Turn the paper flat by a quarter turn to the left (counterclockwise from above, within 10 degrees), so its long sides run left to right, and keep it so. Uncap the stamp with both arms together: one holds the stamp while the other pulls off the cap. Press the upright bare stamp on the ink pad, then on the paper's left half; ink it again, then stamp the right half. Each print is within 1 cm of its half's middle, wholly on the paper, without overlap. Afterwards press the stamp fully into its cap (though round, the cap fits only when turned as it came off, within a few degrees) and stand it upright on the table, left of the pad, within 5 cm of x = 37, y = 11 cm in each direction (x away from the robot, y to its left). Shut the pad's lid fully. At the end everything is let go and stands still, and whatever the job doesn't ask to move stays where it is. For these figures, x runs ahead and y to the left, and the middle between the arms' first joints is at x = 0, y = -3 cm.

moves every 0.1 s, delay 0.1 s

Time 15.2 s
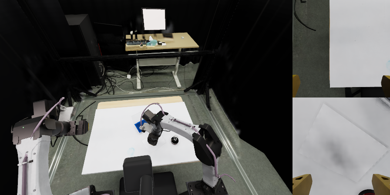C548 R507696341493600502542501591069 L408640326502589545600494506094

hold
hold
hold
hold
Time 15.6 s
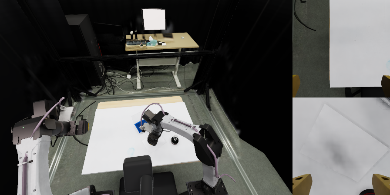C548 R507696341494600502542501591069 L408640326502589545600494506094

R518492498505510505493
R537484496510521509493
R551476495513530512494
R556475499514535513500
R558487498513536511500
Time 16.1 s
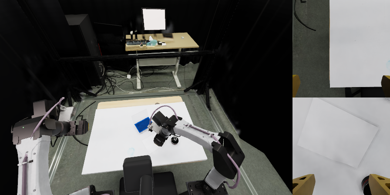C548 R520689339480596518562499578061 L408640326502589545600494506094

R561498497511536510500
R561505497510535509500
R561508498510534509500
R540507500506523505500
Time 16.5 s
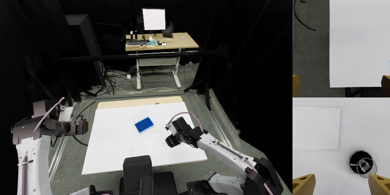C548 R541687337476589538586502551061 L408640326502589545600494506094

R522506501502513501500
R507504504500506498500
R506505504499504498500
R505504505500503497500
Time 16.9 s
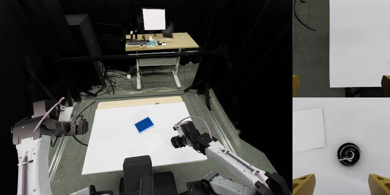C548 R545687337477588542591504542061 L408640326502589545600494506094

R505504504500503497500
R504504504500502497500
R503503503
R502502502
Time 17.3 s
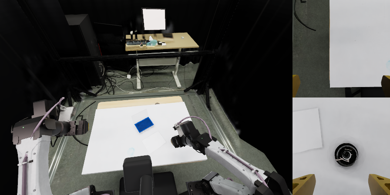C548 R546688338479588543591502541061 L408640326502589545600494506094

hold
hold
hold
hold
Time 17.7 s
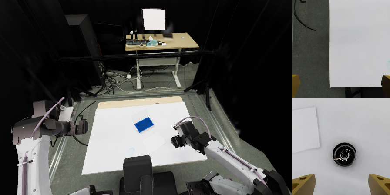C548 R547689338480588543592501540061 L408640326502589545600494506094

R499511507500500501494
R498524514500500501494
R499532512498499499493
R499534505495498498500
R496527504497497499494
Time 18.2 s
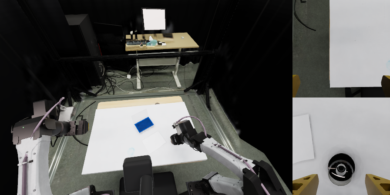C548 R546697345481587545593501538051 L408640326502589545600494506094

R495523504498497500500
R497517499497497500500
R499510496497497499500
R499505495498497500500
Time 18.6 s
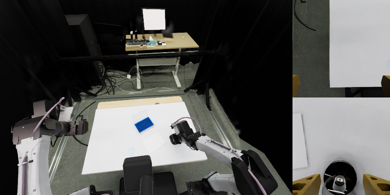C548 R545701346481588544593501538048 L408640326502589545600494506094

R499504495499497500500
R499504495499497500500
R499504495498497500500
R498502497
